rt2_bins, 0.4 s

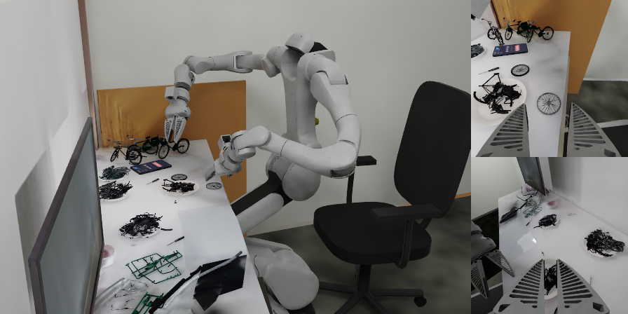R 462 -181 193, 36 70 -62, 79 -58 -20, 21. L 319 -44 65, 2 -77 -64, -100 -3 0, 81. Camera 884 1682 809, -33 -88 -34, -94 35 0

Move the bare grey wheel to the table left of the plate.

0 130 131 124 126 128 134 210 128 123 125 128 128 128 80
